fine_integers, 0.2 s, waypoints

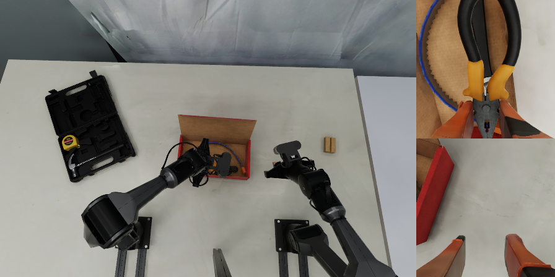R 238 -232 139, 39 10 -91, 26 -97 0, 36. L 235 40 121, 12 -8 -99, -97 20 -13, 24. Camera 60 22 971, 31 0 -95, 2 -100 0
23782,-23248,13854,-29960,-3885,-6371,3604,23462,4032,12088,-19524,24033,-2139,2400

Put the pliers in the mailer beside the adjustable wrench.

23786,-23253,13845,-29948,-3862,-6381,3600,25533,4131,11512,-20249,23324,-1993,0
